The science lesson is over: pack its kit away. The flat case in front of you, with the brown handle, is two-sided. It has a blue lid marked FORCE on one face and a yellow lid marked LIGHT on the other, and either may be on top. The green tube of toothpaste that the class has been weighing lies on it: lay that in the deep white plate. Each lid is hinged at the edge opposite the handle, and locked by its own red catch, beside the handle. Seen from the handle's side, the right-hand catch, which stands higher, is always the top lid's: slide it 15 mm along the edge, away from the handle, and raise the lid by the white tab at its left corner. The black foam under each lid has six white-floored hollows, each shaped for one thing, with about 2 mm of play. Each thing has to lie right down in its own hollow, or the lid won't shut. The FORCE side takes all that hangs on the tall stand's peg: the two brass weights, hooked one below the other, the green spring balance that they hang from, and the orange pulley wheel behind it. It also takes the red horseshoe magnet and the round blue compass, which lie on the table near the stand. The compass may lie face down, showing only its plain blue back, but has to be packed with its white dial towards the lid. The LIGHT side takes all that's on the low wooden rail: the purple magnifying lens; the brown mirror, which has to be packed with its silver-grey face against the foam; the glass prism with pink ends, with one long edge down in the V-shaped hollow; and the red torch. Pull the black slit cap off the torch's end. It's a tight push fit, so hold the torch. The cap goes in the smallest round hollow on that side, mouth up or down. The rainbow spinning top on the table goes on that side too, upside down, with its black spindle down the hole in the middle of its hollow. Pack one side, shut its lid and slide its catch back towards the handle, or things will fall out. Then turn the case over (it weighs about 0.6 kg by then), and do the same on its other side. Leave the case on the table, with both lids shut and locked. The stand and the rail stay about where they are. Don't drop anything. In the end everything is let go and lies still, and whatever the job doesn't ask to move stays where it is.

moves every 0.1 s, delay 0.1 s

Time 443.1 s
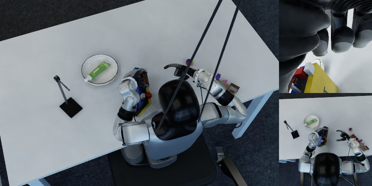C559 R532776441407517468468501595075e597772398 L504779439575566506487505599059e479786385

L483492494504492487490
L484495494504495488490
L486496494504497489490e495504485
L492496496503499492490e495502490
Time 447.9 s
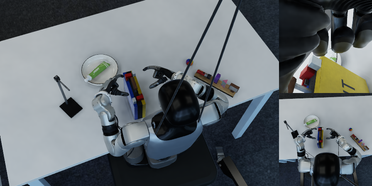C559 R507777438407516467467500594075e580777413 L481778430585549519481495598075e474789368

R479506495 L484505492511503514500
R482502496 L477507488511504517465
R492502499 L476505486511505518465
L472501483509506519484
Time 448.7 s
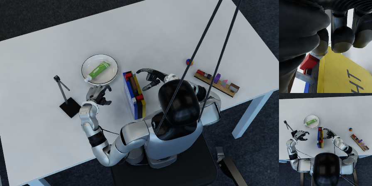C559 R501779437407518468468501595075e573779415 L465781420562576519500476597042e466784357

R499498499 L482489487494504507500
L484488488492504505500
L483486488491504506500
L488490491495502503500
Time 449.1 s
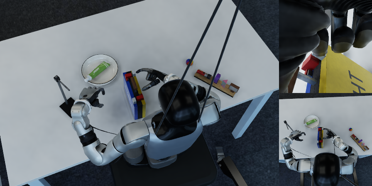C559 R501779437407518468468500595075e573778415 L458778415555583507508486599042e459778356

L490490493496502502500
L491490494496502502500
L491489495495502502500e488481496
L493491495496501501500e490481494
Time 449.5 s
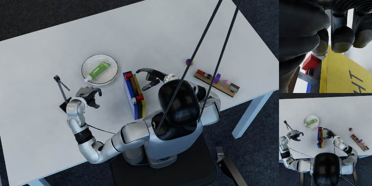C559 R501779437407518468468500595075e573778415 L455775413552585500512493599042e456773356

L494492495496501501500
L494493496497501500500
L493492496496502501500
L495493498
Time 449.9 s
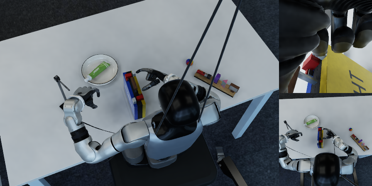C559 R501779437407518468468500595075e573778415 L453774411551586493514499599042e453768355

Re503496502 L497495499e496489496
Re503496502 L498497499e497492494
L498497500
L498497501
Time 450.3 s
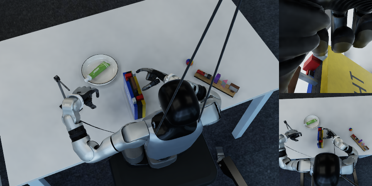C559 R501778437407518468468500595075e574778416 L453773410550586490516502599042e451766354

L497497500
L498497500
L498497500
L499498500
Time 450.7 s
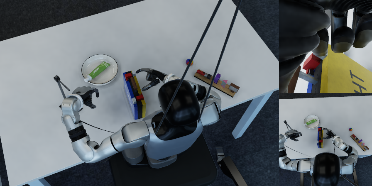C559 R501778437407517468468500595075e574778416 L453773410550586491516501599042e451765354

hold
hold
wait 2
R494501498
R489502496
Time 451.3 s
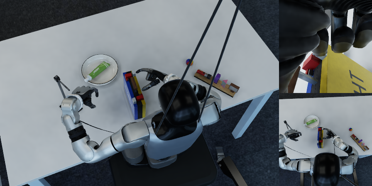C559 R501779437407517468468500595075e573778416 L452772410550586492515500599042e451765354

R488502496
R491502498
R492502499
R492501498
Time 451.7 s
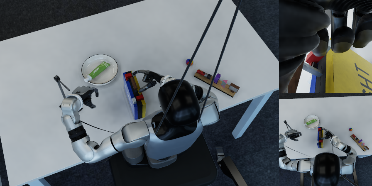C559 R497779435407517468467501594075e570778416 L452772410550586492515501599042e451765354

R492501498
R493501498
R495499500502501500483
R497496502502500500483
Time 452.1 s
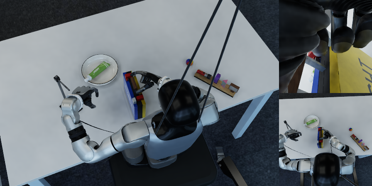C559 R495780434407517468468501595072e567779417 L452772410550586492515501599042e451765354

R498496502501500500460
R499497501501500500460
R499498500500500500460
R500498500500500500460
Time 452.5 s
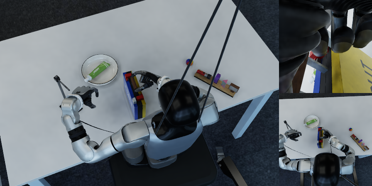C559 R494780435407518468468500595058e567779417 L452772410550586492515501599042e451765354

R499498500500500501460
R499498500
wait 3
R492498498501500500490
R485498496
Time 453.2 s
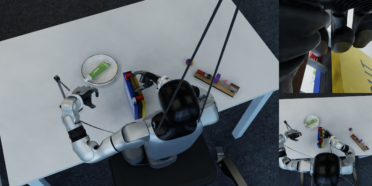C559 R494779435407518468468500595058e566779417 L452772410550586492515501599042e451765354

R479499495501497499490
R479500496501495498490
R476501494502490497490
R474502493502487496490
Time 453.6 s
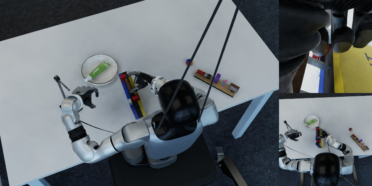C559 R488779433408519465465500594058e561778418 L452772410550586492515501599042e451765354

R474504490503483495490
R475505488504481496490
R480505486504479496490
R484503486505479497490
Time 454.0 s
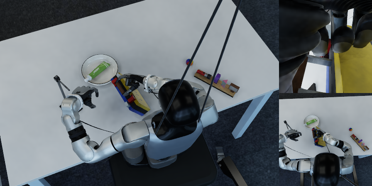C559 R479781429419526447446502584058e556772423 L452772410550586492515501599042e451765354

R489502483506478497490
R491502481506477497490
R494503480507477496490
R496504480507477496490
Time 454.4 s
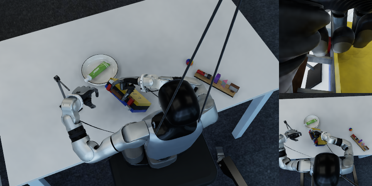C559 R476784424437534430427502568058e554767425 L452772410550586492515501599042e451765354

R499504480508478496490
R501505480508478496490
R503506480509478496490
R504507481510478497490
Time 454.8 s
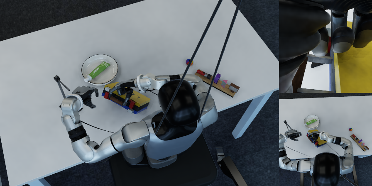C559 R476787418458544421412502548058e552764427 L452772410550586492515501599042e451765354

R506508482510479497490
R507508483511479497490
R509508485512479497490
R510508487512480498490
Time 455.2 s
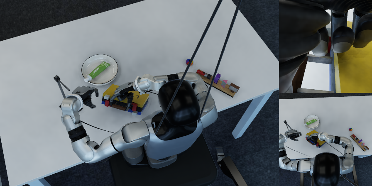C559 R479790413480556420403502526058e551761428 L452772410550586492515501599042e451765354

R511508490513480498490
R511508492513481499490
R511509495514481500490
R511508497514482501490
